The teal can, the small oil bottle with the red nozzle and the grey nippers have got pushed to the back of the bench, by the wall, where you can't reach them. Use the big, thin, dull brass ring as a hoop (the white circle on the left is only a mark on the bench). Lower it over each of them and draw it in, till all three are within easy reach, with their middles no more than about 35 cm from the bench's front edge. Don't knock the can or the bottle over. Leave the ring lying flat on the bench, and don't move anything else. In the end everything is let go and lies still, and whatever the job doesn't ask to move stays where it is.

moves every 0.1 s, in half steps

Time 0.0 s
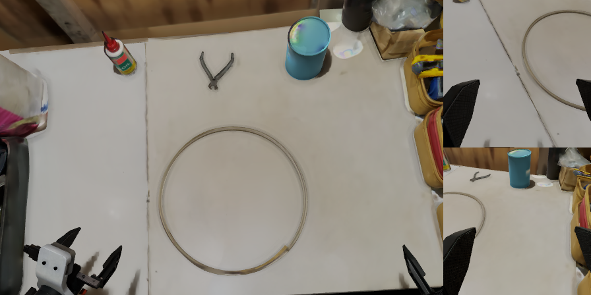C574 R562664256464523590593501536083e549670187 L425668257532557575593496463082e426664192

L508508501498510506484
L516516503499522510484
L528530502497540518482
L534540504498550524489e491474483
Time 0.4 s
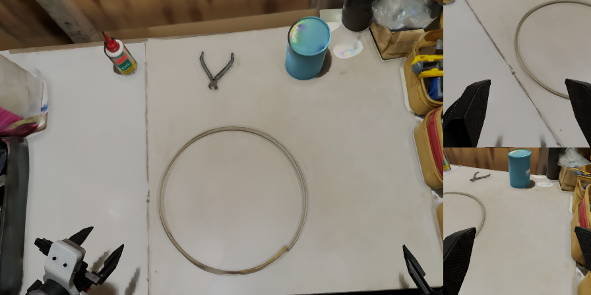C574 R562664256464523590593501536083e549670187 L428671257538559571588500453063e426664192

L542546503496560530484e483466487
L548544504498564528488
L550544504500564528483
L548550501498562530489
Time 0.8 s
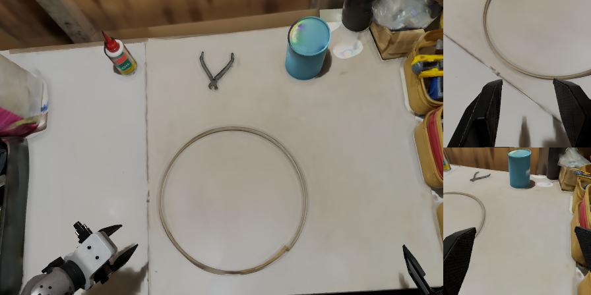C574 R562664256464523590593501536083e549670187 L435679257549569553565511425042e423659191

L552552494496564530487e472468522
L553552490496564530492e470464526
L557554484496562528500
L561556482498560526500
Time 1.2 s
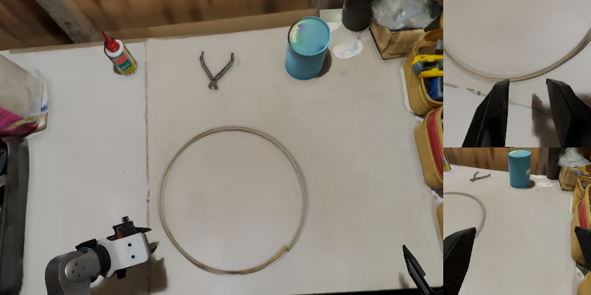C574 R562664256464523590593501536083e549670187 L445690256551581528524517405030e418654197

L566560471498562528500
L571562461498564528500
L578564446496560526500
L584566436496558524500
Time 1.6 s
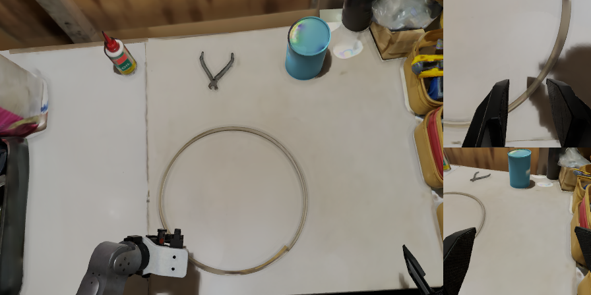C574 R562664256464523590593501536083e549670187 L456699251545589511489517402030e415653205

L570556439495544520500
L554544446497534516500
L529526464497518508500
L515510481498510504500
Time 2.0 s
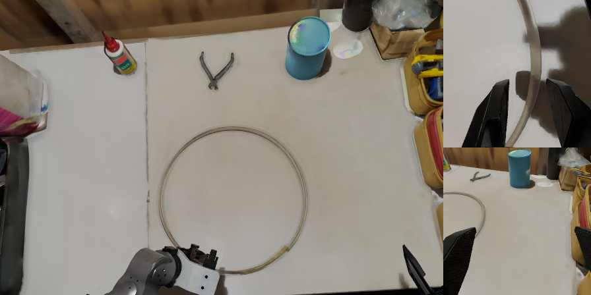C574 R562664256464523590593501536083e549670187 L466707242537593500467513406030e417657211

L506500494
L506496500
L506496500
L506496502
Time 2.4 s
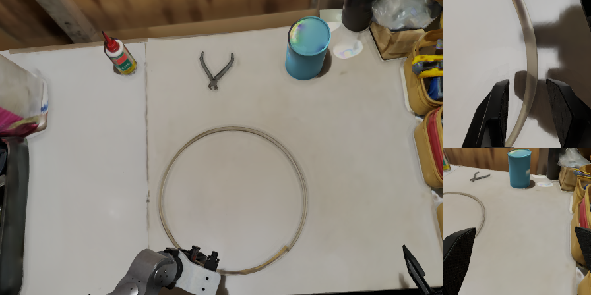C574 R562664256464523590593501536083e549670187 L466707242536593499466512407030e417658211

L504496500
hold
hold
hold
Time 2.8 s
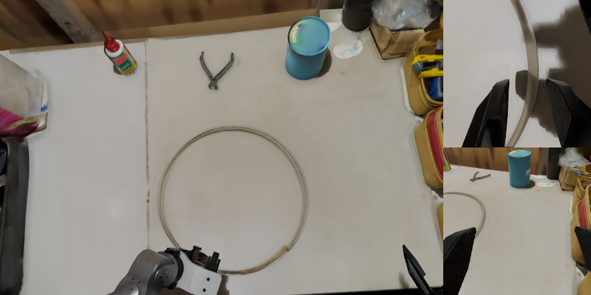C574 R562664256464523590593501536083e549670187 L467707242537593499465513407030e417658211

hold
L498504500
L498506498
L496508498
L496510498
L498510498
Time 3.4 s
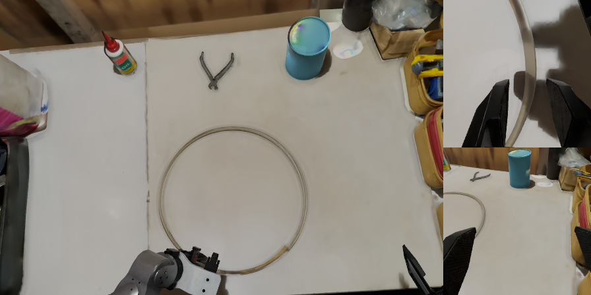C574 R562664256464523590593501536083e549670187 L466708241536593499465513407030e417658211

L498510498
L500510498
L500510498
L500508498e505510490
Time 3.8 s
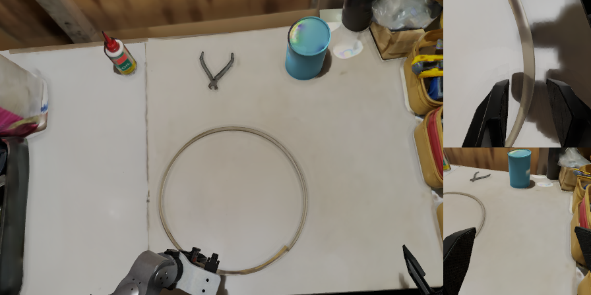C574 R562664256464523590593501536083e549670187 L466709241536593499465513407030e417658210

L502508500e507512489
L500508502
L498510502
L498508502
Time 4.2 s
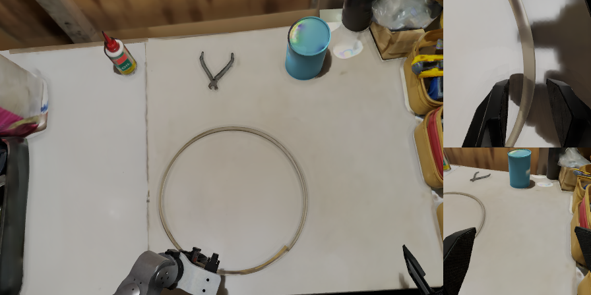C574 R562664256464523590593501536083e549670187 L466711241536593499465513407030e418659209

L500508498
L502508500
L502510500
L500500500
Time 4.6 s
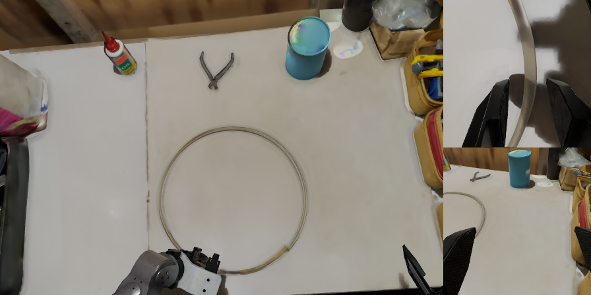C574 R562664256464523590593501536083e549670187 L466711241537593500464514408030e418660209

L500500500500500500500
L500498500
hold
L500502500500500500485
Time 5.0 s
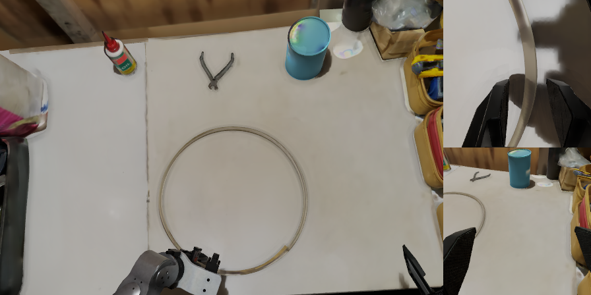C574 R562664256464523590593501536083e549670187 L466711241536593500464514408027e418660209

L500506500500500500485
L500506500500500500476
L500504498500500500483
L502502500500500500493
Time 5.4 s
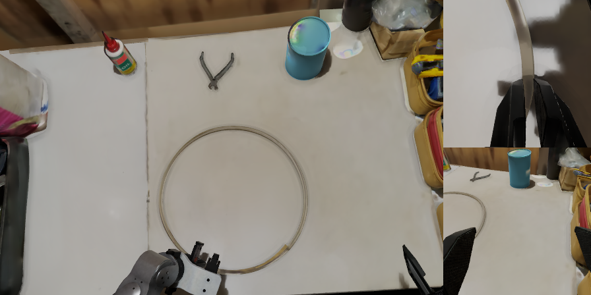C574 R562664256464523590593501536083e549670187 L466711241536593500464513408007e418660209

L500502500500500500493
L500502500500500498494
hold
hold
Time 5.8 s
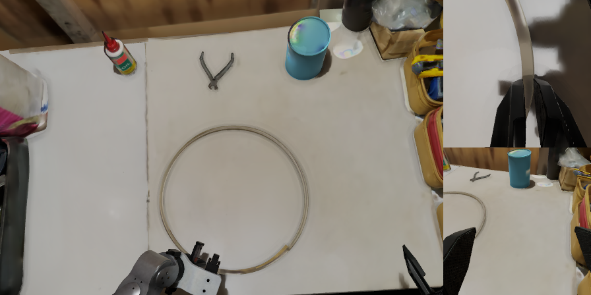C574 R562664256464523590593501536083e549670187 L466711241536593500464514408007e418659209

hold
hold
L513488515506498498494
L526474532512498495494
L557468562525498490494
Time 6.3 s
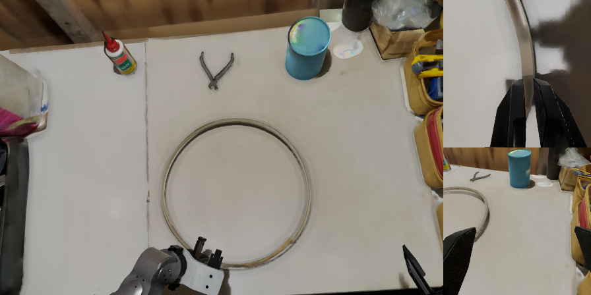C574 R562664256464523590593501536083e549670187 L468710244538592503465518408007e419661210

L578474585533496488494
L587480598537494487494
L584486602535494491494
L580488604532492494494
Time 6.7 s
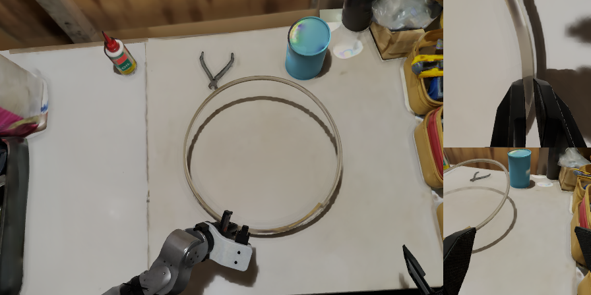C574 R562664256464523590593501536083e549670187 L483705261546585524470541414007e428671221

L582486610530490494494
L580486610518488499494
L580486612510488501494
L576488611496488504494
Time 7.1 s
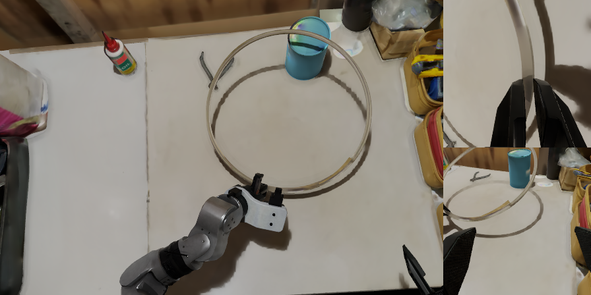C574 R562664256464523590593501536083e549670187 L501701284547580539477553419007e446674239

L572492605486488507494
L558494586482490505494
L541496567484490505494
L521498539490494503494
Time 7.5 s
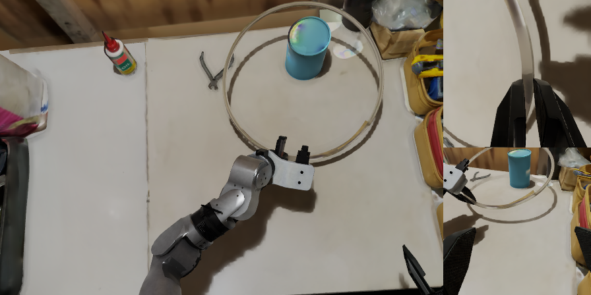C574 R562664256464523590593501536083e549670187 L510700297541584535480546413007e459667250

L511494517
L507488508
L509482507
L511482507
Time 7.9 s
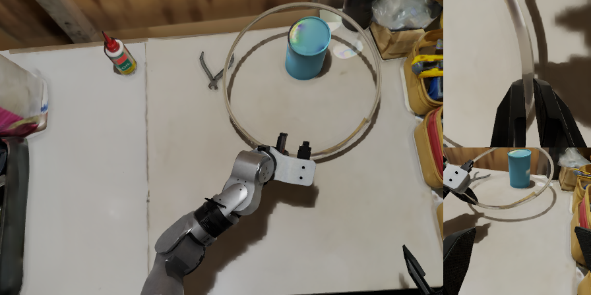C574 R562664256464523590593501536083e549670187 L511701299540586533480543412007e461666251

L511482507504502496494
L508488505
L506492502
L502494502
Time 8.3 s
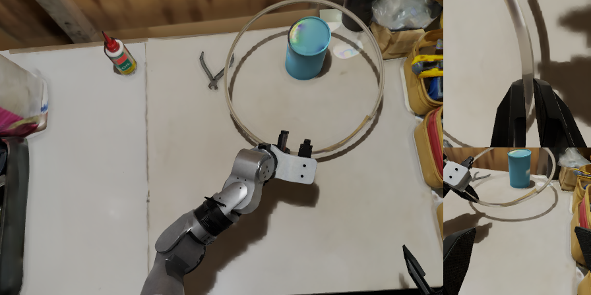C574 R562664256464523590593501536083e549670187 L511700299541585533481544412007e461665252

L502496500
L502496500
hold
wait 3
L500514494490500503494
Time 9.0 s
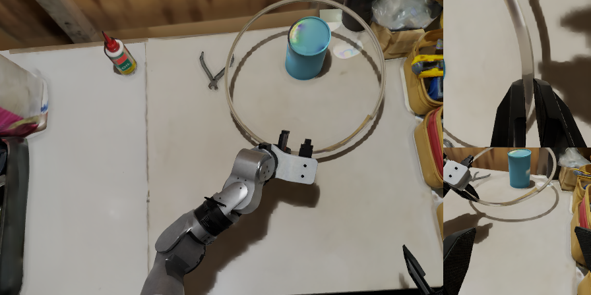C574 R562664256464523590593501536083e549670187 L512699299542585533480544412007e462665252

L499526490480500505494
L499542486467502508494
L499552486461502509494
L497550488463500509494
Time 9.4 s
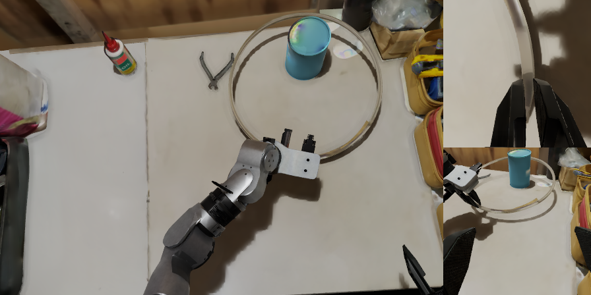C574 R562664256464523590593501536083e549670187 L513705298538591518478528406007e466661254

L493544490471500508494
L486530479482502505494
L484518467492508503494
L487506453498514500494
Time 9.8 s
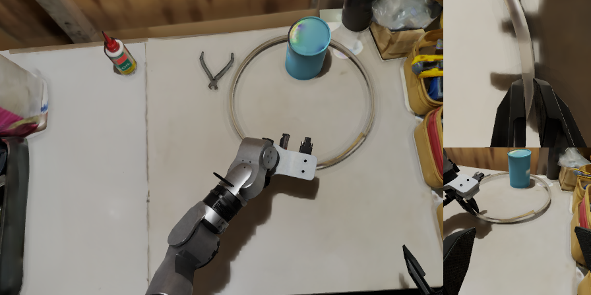C574 R562664256464523590593501536083e549670187 L511709294537592507477517404007e468660254

L488498449500516502494
L483498433502520502494
L482498417500526502494
L483500403498532502494
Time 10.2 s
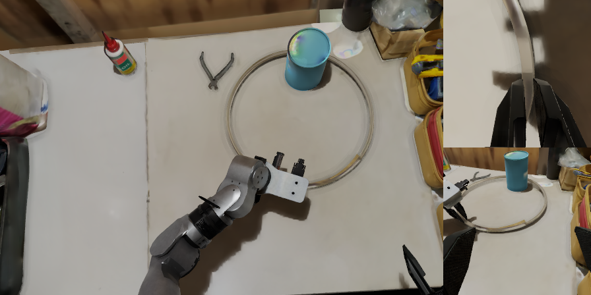C574 R562664256464523590593501536083e549670187 L507709283537593504466518407007e458668249

L485498399496534502494
L480500395496534502494
L478500391496534502494e444506478
L478502391496536502494e445498484
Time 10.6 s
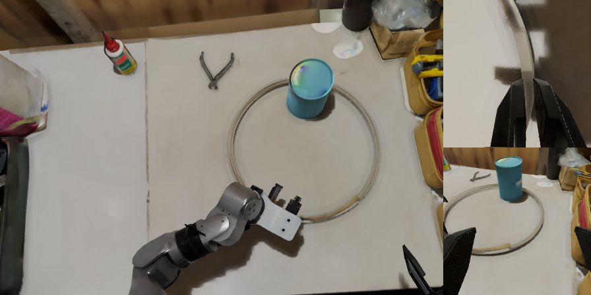C574 R562664256464523590593501536083e549670187 L503709269536593498452517414007e450671245

L482502385494536500494
L490504396492532499494
L490504413494528500494
L492504450496516502494e484494499
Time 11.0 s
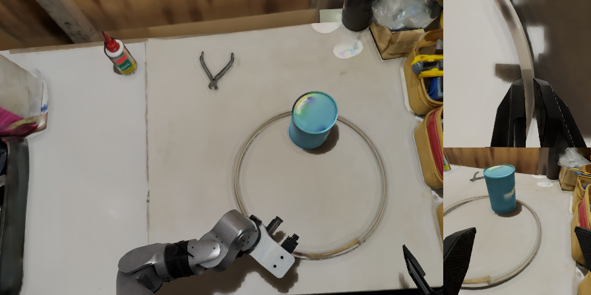C574 R562664256464523590593501536083e549670187 L500708253535593490436516425007e443671242

L494506474498508502494e490492505
L497506484
L497508486494500500494
L497506486494502500494
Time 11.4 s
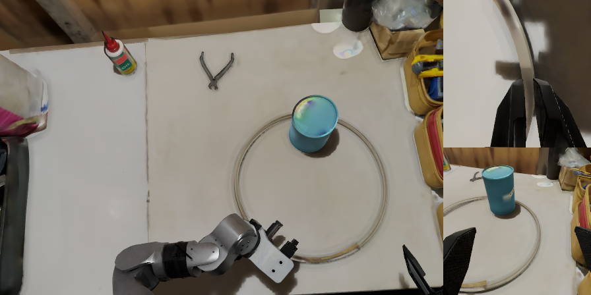C574 R562664256464523590593501536083e549670187 L500708252535593490435517426007e442670243

L497506486494502502494
L497506490
L495506490
L496504494
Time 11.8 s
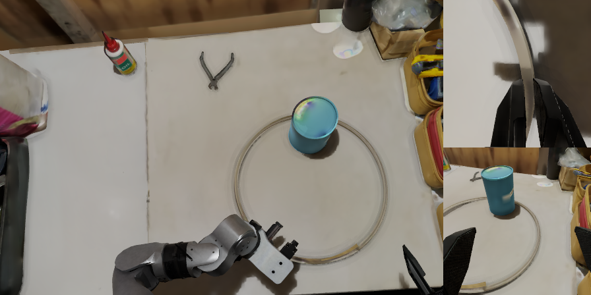C574 R562664256464523590593501536083e549670187 L500709251535593489435516426007e442670243

L498504494
L498502496
hold
hold
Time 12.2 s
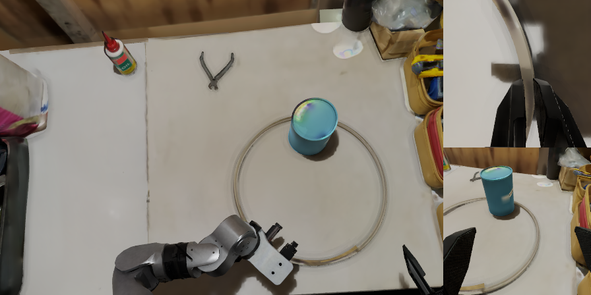C574 R562664256464523590593501536083e549670187 L500709250534593488434514426007e442670242

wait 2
L501500492
L501500482
L500500474
L502498472
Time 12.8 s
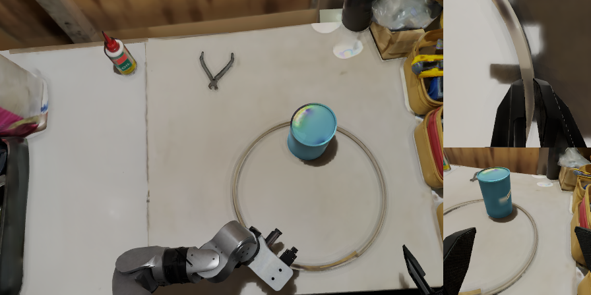C574 R562664256464523590593501536083e549670187 L499709247533593487434513426007e442671241

L502496472504500498494e497492508
L504496474e497490512
L505496482
L506498494
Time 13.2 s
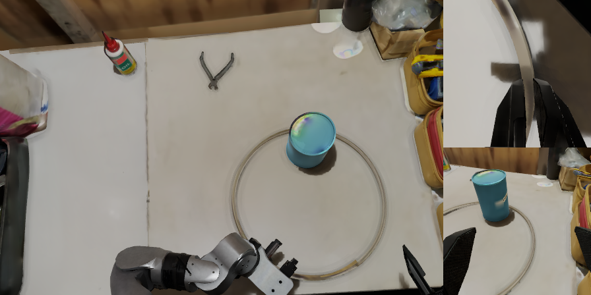C574 R562664256464523590593501536083e549670187 L499709243533593487435513426007e441670242

L504496502
L504496502
L504496502
L504496504
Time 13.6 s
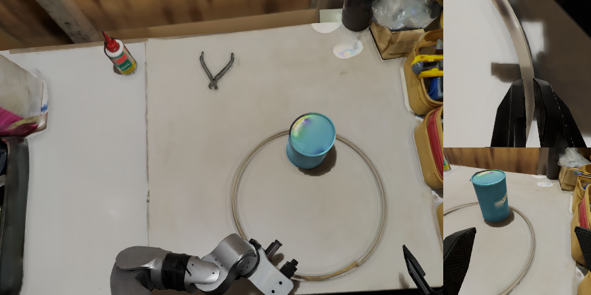C574 R562664256464523590593501536083e549670187 L499709242533593487435513425007e441670242

L504496504
L504496504
L502498504
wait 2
L500490524504498494494
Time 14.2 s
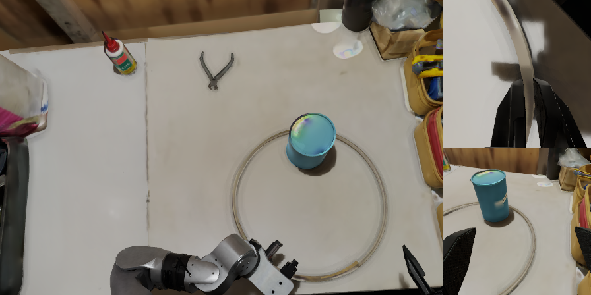C574 R562664256464523590593501536083e549670187 L500709242534593487434514426007e440669242

L495480546503498490494
L479456572500492476494
L466436585497488464494
L452422590497484456494
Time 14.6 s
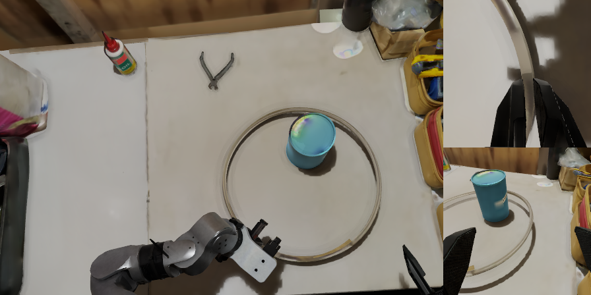C574 R562664256464523590593501536083e549670187 L494702253546588489440522423007e432665240

L453416592499482452494
L443424592499476456494
L434430591499474460494
L424446586502470468494
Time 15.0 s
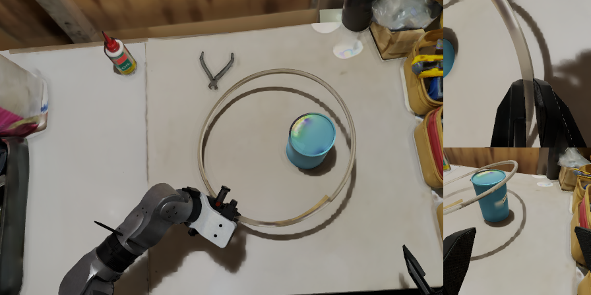C574 R562664256464523590593501536083e549670187 L484692267566575494456533416007e424660235

L418460580500466474494
L415478578501462484494
L417490578499460492494
L432508579498458506494
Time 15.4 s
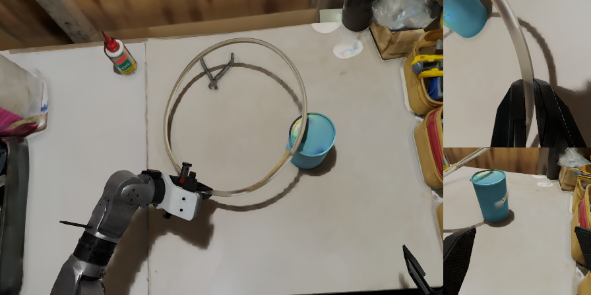C574 R562664256464523590593501536083e549670187 L471690279572569507476535409007e422658233

L446520580495458516494
L468532581494460531494
L481546572491464537494
L495552563489468541494
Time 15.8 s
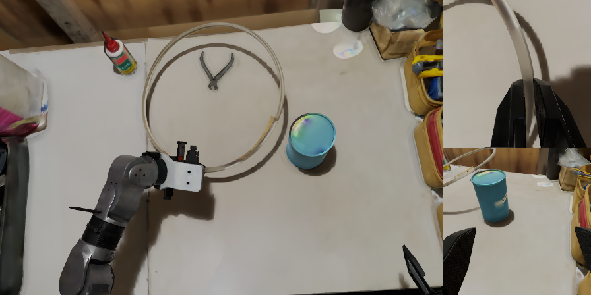C574 R562664256464523590593501536083e549670187 L469695292557580518488529405007e426657240

L498554556487470543494
L497546542489476537494
L492536535490480533494
L485522519493486521494
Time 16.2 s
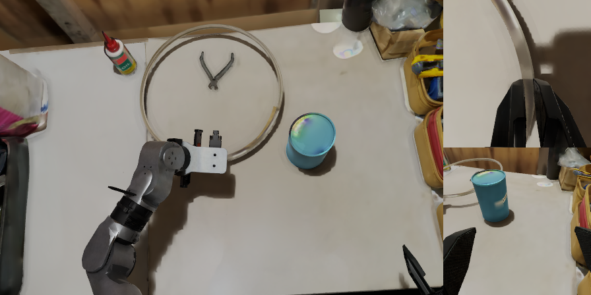C574 R562664256464523590593501536083e549670187 L471702298539591517492521403007e434658248

L485508513497490510494
L485500509500492504494
L489496509500494502494
L491494509
